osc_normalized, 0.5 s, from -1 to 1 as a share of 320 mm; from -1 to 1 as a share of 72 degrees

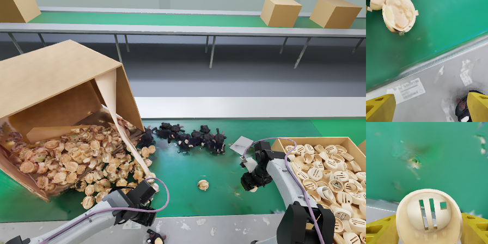R 272 -346 148, 7 -3 -100, 31 -95 5, 53. L 173 136 119, 20 -12 -97, -37 -93 5, 67. Camera -66 2 907, 69 -5 -72, -4 -100 3

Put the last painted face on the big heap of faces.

[-0.117, -0.414, 0.136, -0.029, -0.063, -0.292, 0.53, 0.175, -0.395, -0.021, 0.017, 0.000, -0.120, -0.51]
